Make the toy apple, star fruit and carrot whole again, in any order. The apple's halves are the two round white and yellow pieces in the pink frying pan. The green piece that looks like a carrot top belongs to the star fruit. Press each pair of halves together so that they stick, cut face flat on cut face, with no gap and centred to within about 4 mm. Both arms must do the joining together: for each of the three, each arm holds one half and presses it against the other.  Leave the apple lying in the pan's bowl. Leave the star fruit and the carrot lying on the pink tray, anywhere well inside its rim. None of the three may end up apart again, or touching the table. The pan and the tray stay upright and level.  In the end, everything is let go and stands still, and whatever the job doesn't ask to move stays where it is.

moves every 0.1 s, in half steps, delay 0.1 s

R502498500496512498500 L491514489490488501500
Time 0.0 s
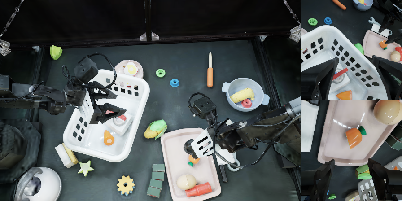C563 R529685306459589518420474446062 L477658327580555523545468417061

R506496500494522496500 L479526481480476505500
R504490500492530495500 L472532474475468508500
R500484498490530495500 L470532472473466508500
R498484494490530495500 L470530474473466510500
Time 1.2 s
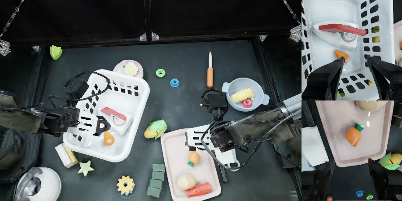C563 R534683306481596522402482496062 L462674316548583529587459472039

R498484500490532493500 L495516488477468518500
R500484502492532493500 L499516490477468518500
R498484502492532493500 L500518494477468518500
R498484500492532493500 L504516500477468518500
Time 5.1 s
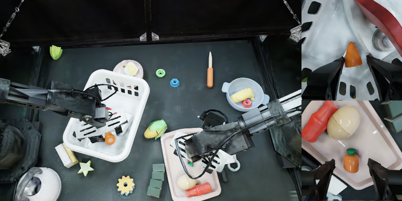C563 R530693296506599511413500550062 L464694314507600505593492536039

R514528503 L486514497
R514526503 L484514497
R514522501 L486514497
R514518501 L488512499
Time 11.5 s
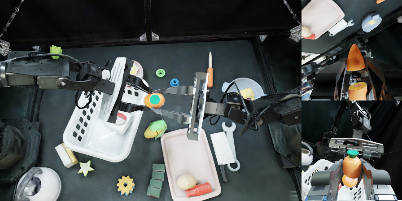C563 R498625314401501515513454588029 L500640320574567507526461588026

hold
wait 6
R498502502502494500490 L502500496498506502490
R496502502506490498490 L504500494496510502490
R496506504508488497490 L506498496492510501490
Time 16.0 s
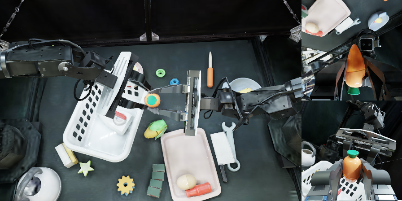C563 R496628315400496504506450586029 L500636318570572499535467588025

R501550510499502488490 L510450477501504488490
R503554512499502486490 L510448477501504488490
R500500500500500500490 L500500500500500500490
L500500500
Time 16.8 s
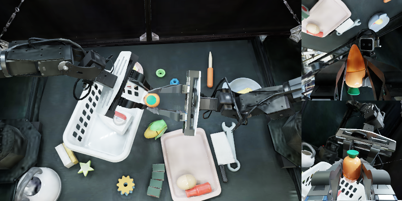C563 R496628315400494504506450586029 L500636318568573499535468588025

R500508500 L502494494500502498514
R500508500 L488480497500500498510
L474468498
R513520487507496486490 L464458500
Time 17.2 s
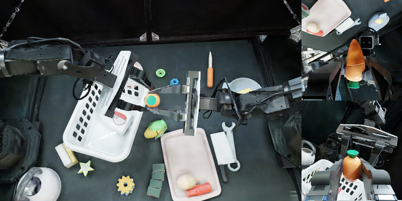C563 R496630316400496505506450586029 L499635318569573499535468588038

R528542478512492471490 L460454499
R538556473517488461490 L457480485504504504500
R542552469519486461490 L454510473507508513500
R542552465521484463490 L453534461509512519500
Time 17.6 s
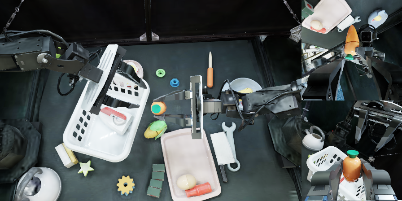C563 R500639314401514501493444583029 L493629317569573499537467587038

R541552463519484463490 L449546452509514521500
R541552463519484463490 L451548455509514521500
R541552463521482463490 L451548457511514521500
R541552465521480461490 L451548459510514523500
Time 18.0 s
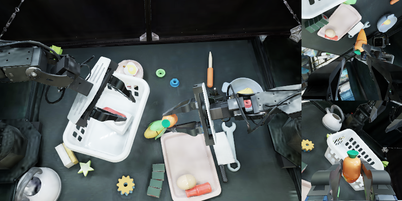C563 R507650309408538496472440575029 L486633310562579498547466582038

R540552467521480461490 L451546459513516521500
R538546469521480463490 L453546461513514521500
R534540468520480465490 L453548461513514521500
R530534468518478467490 L454546465513514521500
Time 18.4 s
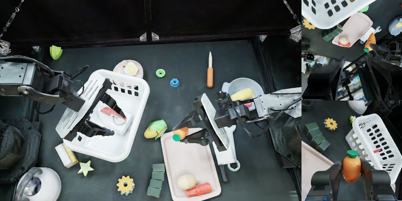C563 R516662305421561493449442563029 L479639302553584498557465575038

R528536470516478467490 L454546465513516521500
R526538468514480465490 L454546469513516519517
R526542468517480463490 L456544469515516519517
R526540470518478465490 L458546471515514519514
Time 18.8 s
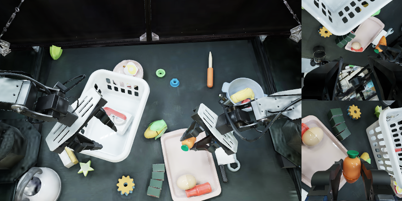C563 R522670301438578492430450550029 L473644296546589499567466566049

R526540472520478465490 L458546473515514519505
R524540474520476465490 L460546475515516519500
R524538474521476463490 L459546477517516519500
R522538477519478463490 L461548479517514519500
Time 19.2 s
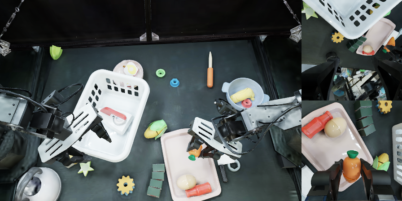C563 R528679297459591495414463535029 L467649291539592502575467557058

R520538477519478463490 L461550479517514519500
R517540481519478463490 L463550481517514519500
R515540481519480463490 L463550483519514521500
R509542487521482463490 L465550486519514521500
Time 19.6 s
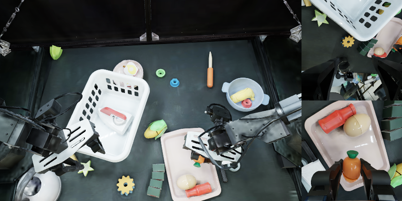C563 R533687294482598502404482521029 L462654286532594506582469547058

R503544490521482463490 L465550488519514519500
R498536494514488477490 L467550490519514519500
R494524494507494490490 L467550490521514519500
R492514493 L466550492521514519500
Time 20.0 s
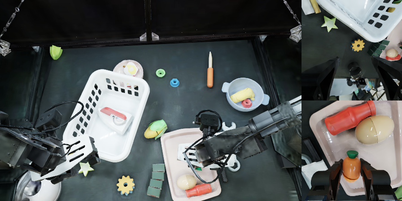C563 R535695294502599510401500512029 L459660282525596512589472537058

R493510491 L468550494521514519500
R492504493 L470550498523512520500
R494504494 L470548500523512518500
R494502494 L470546500523512518500
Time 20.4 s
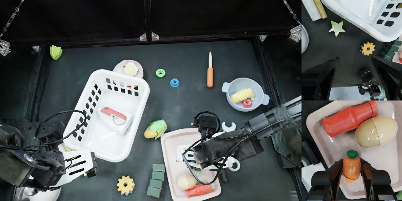C563 R534697294502599511401501512029 L455666280519596520593477527058

R494502496 L470546500523512518500
R494502494500498502514 L472546502523510518500
R494502494500498502510 L472546506523510518500
R496500494500498502505 L473548510525510518500
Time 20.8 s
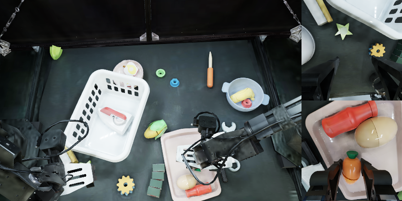C563 R534698294502599511401500512035 L452672277513595528597481518058

R498496496 L473548514527508520500
R498478494 L477546520525506518500
R499464492 L480538523521504515500
R497454492 L484532523519502513500
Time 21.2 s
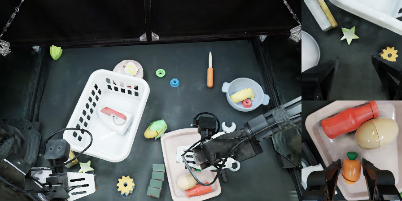C563 R535697293503599511401501511038 L450678278506592538599488512058

R492462493 L487522519515500509500
R490464493 L489520517511500509500
R491464491 L491516517512500507500
R492464493 L491516517512500507500
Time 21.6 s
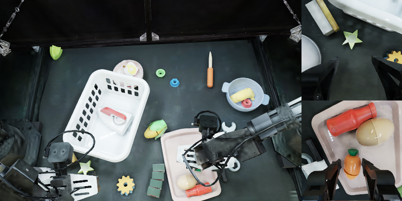C563 R535693293503599512401502511038 L449682279503590543599492511058

R492466493 L493514518512498507500
R492468495 L493514518510498507500
R492468493 L493512518510498507500
R492468493 L495512518510498505500
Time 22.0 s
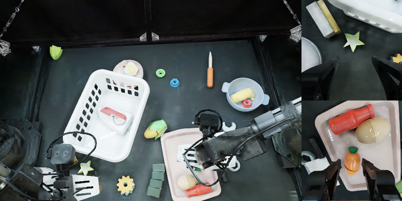C563 R535690293503599512401502511038 L448684280500589546599495510058

R492472493 L495510518510498505500
R492478493 L495506514508498503500
R492480495 L495502514506498502500
R492484495 L493502514
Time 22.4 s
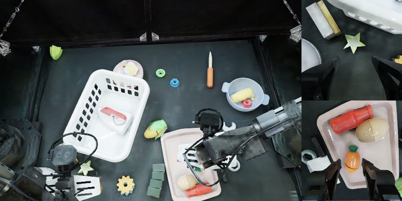C563 R535689292503599512401502511038 L448686281499588548599496510058

R490484495 L495500512
R492484495 L495500512
R494488496 L495500510
R496492498 L497502508
